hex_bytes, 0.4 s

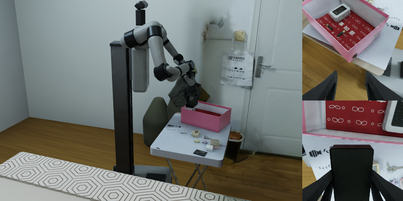R 263 660 1764, 5 99 11, 87 1 -49, 49. L 294 630 2090, 14 62 -77, -99 1 -17, 39. Base. Camera 837, 0 34 94, 100 0 0

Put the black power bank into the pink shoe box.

A4D8AC8567FA7F187B96C8008008008008008008D0800800800
